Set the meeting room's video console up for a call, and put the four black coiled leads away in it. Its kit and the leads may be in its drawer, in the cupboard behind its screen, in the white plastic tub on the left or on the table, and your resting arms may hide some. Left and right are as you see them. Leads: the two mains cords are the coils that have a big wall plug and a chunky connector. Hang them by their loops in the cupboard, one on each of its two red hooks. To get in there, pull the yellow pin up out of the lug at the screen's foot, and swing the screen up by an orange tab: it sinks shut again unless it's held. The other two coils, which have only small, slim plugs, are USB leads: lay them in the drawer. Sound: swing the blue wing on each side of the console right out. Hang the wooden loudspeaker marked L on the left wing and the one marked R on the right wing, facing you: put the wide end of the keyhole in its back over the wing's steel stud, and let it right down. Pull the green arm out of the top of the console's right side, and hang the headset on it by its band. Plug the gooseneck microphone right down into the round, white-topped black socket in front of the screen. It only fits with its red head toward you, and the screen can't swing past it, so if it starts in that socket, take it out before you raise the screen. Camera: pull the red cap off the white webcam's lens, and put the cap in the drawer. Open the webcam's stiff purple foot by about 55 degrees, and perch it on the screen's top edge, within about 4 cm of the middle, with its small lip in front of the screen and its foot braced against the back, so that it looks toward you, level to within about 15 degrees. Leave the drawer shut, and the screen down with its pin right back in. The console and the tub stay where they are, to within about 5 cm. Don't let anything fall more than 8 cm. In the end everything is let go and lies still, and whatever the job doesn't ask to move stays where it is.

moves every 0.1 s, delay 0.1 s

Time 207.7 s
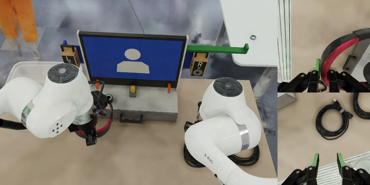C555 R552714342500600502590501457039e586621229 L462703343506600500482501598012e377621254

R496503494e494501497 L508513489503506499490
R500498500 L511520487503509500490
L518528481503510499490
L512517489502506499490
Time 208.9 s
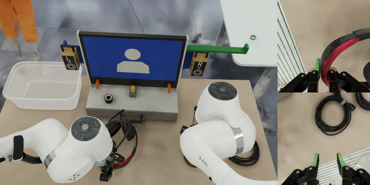C555 R550716339500600500589500455039e584621229 L475727327509599505514493599012e380621254

L508520496502505500490
L507524495502506499490
L508532492502505499490
L507524494501504499490
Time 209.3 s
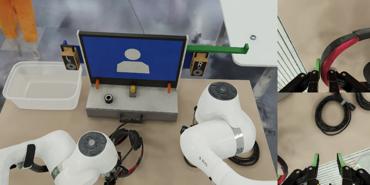C555 R550716339499600500589500455039e584621229 L479740322510599507524491597012e385621256

L504515499
L502513501
L501515501
L502513501
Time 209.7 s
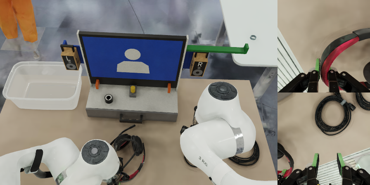C555 R550716339499600500589500455039e584621229 L480748321510599507526491596012e390621258

L502506501
L501505501
L501507500
L501510500
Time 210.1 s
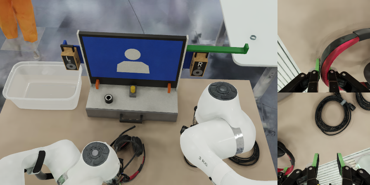C555 R550716339499600500589500455039e584621229 L480750321510599507526490596012e392621259

L501511501
L501510501
L501507501
L501505501
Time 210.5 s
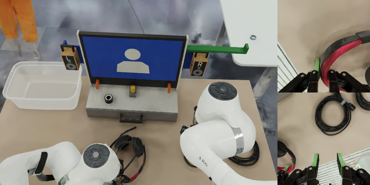C555 R550716339499600500589500455039e584621229 L480753321510599507526490596013e393622260

L501504501
L501504501500500500524
L501503501500500500524
L501503501500500500523
